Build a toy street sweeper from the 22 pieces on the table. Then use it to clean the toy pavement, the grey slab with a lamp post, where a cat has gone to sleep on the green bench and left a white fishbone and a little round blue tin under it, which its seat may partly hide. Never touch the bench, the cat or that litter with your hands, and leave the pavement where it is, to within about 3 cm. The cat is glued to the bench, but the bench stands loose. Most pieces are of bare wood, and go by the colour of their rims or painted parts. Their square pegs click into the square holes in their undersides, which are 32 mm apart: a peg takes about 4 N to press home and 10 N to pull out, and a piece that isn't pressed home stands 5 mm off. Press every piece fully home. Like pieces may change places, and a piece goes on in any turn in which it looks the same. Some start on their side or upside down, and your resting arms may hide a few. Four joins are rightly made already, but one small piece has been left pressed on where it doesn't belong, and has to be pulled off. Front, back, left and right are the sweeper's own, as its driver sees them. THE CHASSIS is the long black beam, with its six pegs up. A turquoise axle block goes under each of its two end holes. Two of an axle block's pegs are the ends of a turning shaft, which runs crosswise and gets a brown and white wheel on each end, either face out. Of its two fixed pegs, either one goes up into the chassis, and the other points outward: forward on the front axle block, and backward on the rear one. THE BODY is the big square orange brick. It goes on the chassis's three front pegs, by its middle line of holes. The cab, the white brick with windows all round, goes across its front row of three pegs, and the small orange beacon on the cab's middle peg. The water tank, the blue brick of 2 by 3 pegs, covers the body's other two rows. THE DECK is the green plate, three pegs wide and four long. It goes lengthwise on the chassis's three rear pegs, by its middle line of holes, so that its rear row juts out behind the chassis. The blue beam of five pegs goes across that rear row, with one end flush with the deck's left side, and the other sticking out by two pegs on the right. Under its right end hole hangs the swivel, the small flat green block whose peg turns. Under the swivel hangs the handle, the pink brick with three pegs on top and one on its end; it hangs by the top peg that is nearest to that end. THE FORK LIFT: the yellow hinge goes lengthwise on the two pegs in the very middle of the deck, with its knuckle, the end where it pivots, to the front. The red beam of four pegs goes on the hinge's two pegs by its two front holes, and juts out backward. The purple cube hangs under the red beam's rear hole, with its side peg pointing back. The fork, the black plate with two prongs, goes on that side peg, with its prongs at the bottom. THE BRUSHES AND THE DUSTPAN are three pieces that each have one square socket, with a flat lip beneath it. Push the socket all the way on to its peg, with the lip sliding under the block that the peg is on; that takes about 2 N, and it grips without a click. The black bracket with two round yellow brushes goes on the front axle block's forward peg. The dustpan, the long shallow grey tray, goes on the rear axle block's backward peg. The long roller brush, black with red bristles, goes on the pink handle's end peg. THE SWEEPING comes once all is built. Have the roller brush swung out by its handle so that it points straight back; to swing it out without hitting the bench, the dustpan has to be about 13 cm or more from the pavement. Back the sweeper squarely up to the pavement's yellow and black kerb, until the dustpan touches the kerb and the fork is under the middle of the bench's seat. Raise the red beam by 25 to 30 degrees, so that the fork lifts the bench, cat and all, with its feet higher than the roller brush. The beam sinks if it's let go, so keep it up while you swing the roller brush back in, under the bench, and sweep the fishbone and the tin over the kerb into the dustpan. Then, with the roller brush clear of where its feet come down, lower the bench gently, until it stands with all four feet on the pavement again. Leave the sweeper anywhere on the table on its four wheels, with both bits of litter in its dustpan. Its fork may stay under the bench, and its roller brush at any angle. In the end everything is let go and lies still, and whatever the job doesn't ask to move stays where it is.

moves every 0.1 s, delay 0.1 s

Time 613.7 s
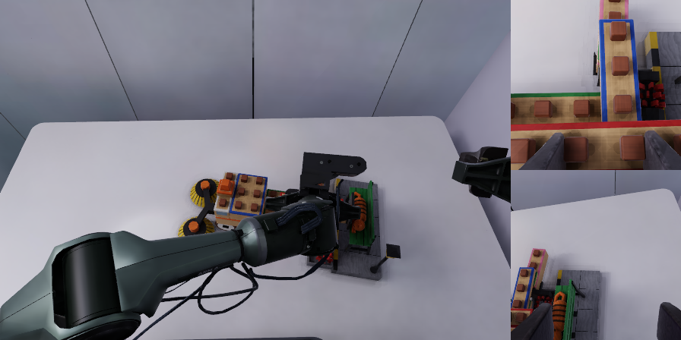C557 R575589305505570571599504490059 L527647320513579561599494487045

R500538491496497497500 L502508495501501504490
R500528495498497497500 L502508495501501503490
R498523499 L501507495500502503490
R497520502500498500500 L501507495500502503490
R497520503 L502507495501502503490
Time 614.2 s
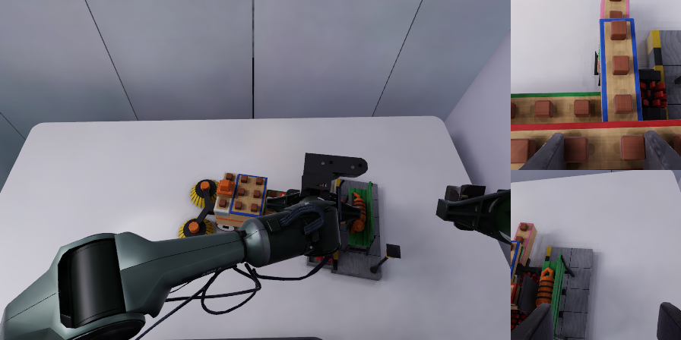C557 R576602301506572569600499492059 L527648320511579561599496487045

R496517503 L502507495501501503490
R496513503500499501500 L501507495500501503490
R496511503 L501506496
R497509503 L501505497
R498508503500499501500 L500505497
